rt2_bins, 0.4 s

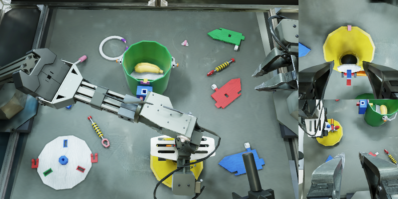R -67 -219 309, 0 64 -77, 100 0 1, 24. L -172 -65 86, -1 0 -100, -2 100 0, 62. Camera -374 3 836, 44 2 -90, 3 -100 -1

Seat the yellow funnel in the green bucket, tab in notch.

0 128 128 128 128 128 128 157 128 128 126 128 128 128 0
